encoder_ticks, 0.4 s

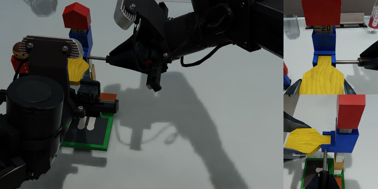R joints 27 118 97 -26 -48 -42, 410 43 174, 4 87 -49, 100 -5 1, 12. L joints -43 86 36 33 -38 -10, 372 110 171, 96 -5 -27, -6 -100 0, 45. Camera -31 -29 623, 63 5 -77, 7 -100 0
2359,3391,3149,1747,1498,1565,12,1561,3027,2460,2424,1613,1937,45

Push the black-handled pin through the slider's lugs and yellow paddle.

2363,3397,3156,1752,1497,1570,0,1564,3026,2459,2425,1612,1939,0
